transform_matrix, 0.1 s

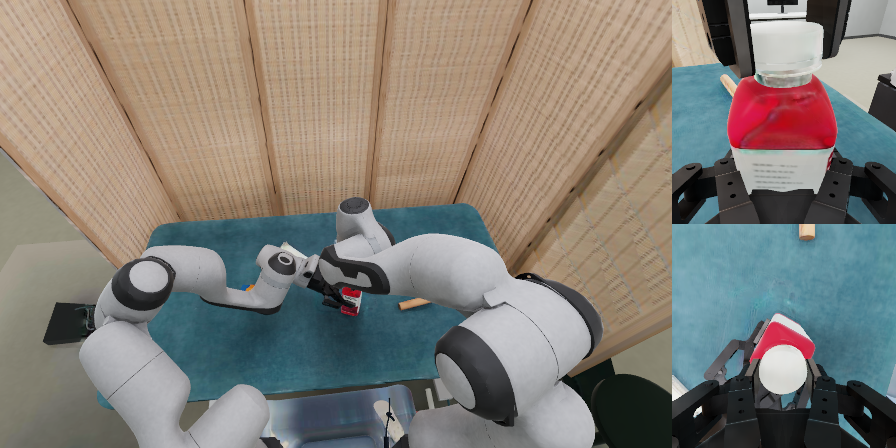R 448 -46 193, -1 -3 -100, -97 -22 2, 39. L 447 -54 95, -28 -90 -35, -95 30 0, 56. Camera -85 23 1083, 65 -2 -76, -2 -100 1
right matrix: 0.225 -0.974 -0.012 0.448 -0.974 -0.225 -0.031 -0.046 0.027 0.019 -0.999 0.193; gripper: 0.039
left matrix: -0.102 -0.955 -0.279 0.447 -0.330 0.297 -0.896 -0.054 0.938 0.001 -0.346 0.095; gripper: 0.056

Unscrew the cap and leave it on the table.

right matrix: 0.690 -0.723 -0.017 0.449 -0.723 -0.690 -0.032 -0.049 0.012 0.035 -0.999 0.193; gripper: 0.000
left matrix: -0.104 -0.954 -0.282 0.446 -0.331 0.300 -0.895 -0.054 0.938 0.000 -0.347 0.095; gripper: 0.017
